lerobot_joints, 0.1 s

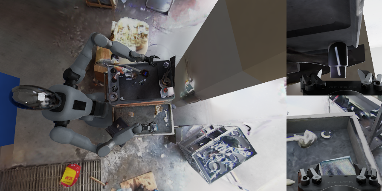R joints -7 72 -56 54 92 -19 32, 756 -110 -128, 70 6 -71, 8 -100 0, 74. L joints 128 28 -40 -79 63 26 3, 687 569 96, 93 8 -36, -6 99 9, 79. Camera 602 -21 1305, -3 17 -98, 99 14 0
{"right_j1.pos": -6.5, "right_j2.pos": 71.7, "right_j3.pos": -56.0, "right_j4.pos": 54.1, "right_j5.pos": 92.3, "right_j6.pos": -18.9, "right_j7.pos": 31.9, "right_grip.pos": 73, "left_j1.pos": 128.2, "left_j2.pos": 28.3, "left_j3.pos": -39.8, "left_j4.pos": -78.6, "left_j5.pos": 62.6, "left_j6.pos": 25.6, "left_j7.pos": 3.2, "left_grip.pos": 77}

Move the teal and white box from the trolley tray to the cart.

{"right_j1.pos": -2.9, "right_j2.pos": 66.8, "right_j3.pos": -55.1, "right_j4.pos": 63.7, "right_j5.pos": 93.5, "right_j6.pos": -23.5, "right_j7.pos": 33.0, "right_grip.pos": 33, "left_j1.pos": 128.2, "left_j2.pos": 28.3, "left_j3.pos": -39.8, "left_j4.pos": -78.6, "left_j5.pos": 62.6, "left_j6.pos": 25.6, "left_j7.pos": 3.2, "left_grip.pos": 78}
